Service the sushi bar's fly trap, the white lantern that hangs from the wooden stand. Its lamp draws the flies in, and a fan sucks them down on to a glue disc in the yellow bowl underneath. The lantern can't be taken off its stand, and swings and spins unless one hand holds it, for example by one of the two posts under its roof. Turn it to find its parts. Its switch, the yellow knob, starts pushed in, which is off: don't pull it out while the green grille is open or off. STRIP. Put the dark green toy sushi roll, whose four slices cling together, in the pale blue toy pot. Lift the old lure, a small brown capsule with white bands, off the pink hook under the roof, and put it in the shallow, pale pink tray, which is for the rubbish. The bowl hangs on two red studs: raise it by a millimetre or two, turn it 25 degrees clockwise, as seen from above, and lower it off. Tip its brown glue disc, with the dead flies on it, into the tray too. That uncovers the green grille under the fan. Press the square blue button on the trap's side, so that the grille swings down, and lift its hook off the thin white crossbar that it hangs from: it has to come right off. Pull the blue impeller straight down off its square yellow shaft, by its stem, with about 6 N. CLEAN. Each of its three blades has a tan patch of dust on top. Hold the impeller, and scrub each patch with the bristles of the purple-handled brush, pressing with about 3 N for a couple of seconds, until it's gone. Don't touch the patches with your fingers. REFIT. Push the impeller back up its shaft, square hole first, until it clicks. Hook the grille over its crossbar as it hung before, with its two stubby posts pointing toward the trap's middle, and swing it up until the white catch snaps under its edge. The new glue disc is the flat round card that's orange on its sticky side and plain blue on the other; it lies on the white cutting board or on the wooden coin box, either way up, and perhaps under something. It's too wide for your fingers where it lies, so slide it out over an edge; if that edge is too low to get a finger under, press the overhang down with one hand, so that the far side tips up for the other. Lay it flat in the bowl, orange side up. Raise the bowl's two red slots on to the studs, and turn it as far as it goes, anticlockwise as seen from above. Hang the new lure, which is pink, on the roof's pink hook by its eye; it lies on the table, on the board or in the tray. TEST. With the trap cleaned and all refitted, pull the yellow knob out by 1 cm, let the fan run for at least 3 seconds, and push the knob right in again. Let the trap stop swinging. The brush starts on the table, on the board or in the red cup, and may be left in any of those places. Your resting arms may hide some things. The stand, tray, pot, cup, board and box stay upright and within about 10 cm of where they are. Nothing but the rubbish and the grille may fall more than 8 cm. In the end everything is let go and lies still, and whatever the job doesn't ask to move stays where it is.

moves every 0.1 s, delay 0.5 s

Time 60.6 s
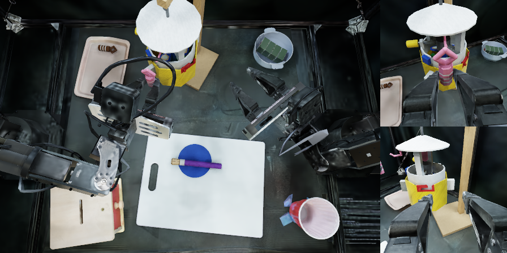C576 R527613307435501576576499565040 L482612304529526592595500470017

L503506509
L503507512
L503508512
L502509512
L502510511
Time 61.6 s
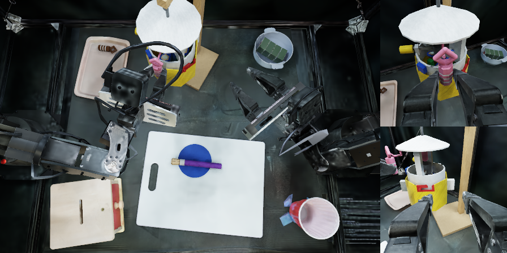C576 R527613307435501576576499565040 L485614310530526592595499470017

L498509507501499503490
L498508506500499503490
L498508506500499503490
L498507506500499503490
L498506506500499503490
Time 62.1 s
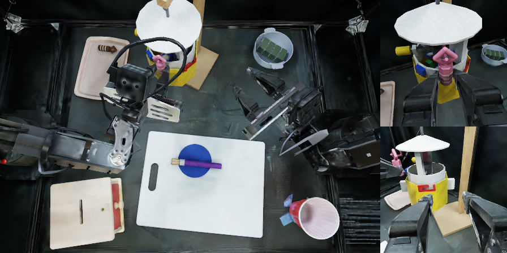C576 R527613307435501576576499565040 L486616313529526592595498470017

L497504505
L497502503
L497502503
L497503503
L497503503
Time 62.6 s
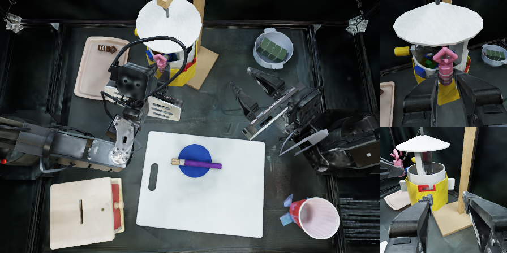C576 R527613307435501576576499565040 L486616313530526592595498470017

L498502503
L498502503
L498502503
L498502503
L498502503
L499501502
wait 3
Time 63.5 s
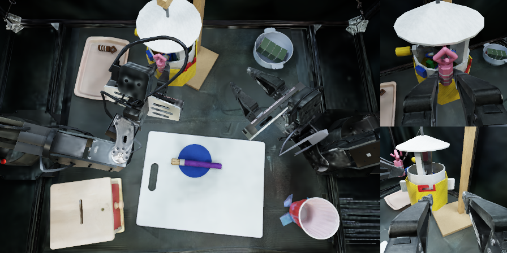C576 R527613307435501576576499565040 L486616314529527592595499470017

hold
L500501500501500500518
L500501500501500500518
L500501500500500500514
L500502499
L500502499
L500502499
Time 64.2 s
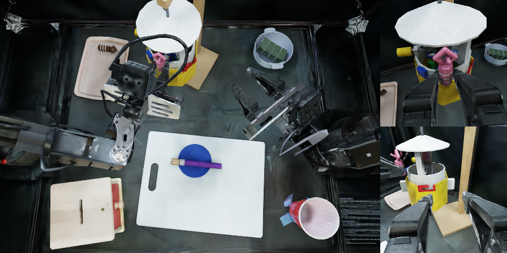C576 R527613307435501576576499565040 L486616314528527592596500471018

L500502499
R486500502500502500500
R471500503500504500500
R467498505500506500500
R465497509499507500500 L499500495
